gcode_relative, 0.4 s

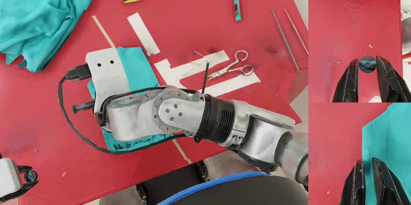R 245 72 61, 37 26 -89, -4 -96 -29, 9. L 170 217 68, 2 -66 -75, -100 -4 1, 17. Camera 103 26 749, 16 -6 -99, -35 -94 0

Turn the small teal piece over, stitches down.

T1 G91 G1 X-3.6 Y4.8 Z67.0 A13.0 B-0.6 C-0.7 S0.0
T2 G91 G1 X0.0 Y0.0 Z0.0 A0.0 B0.0 C0.0 S3.4
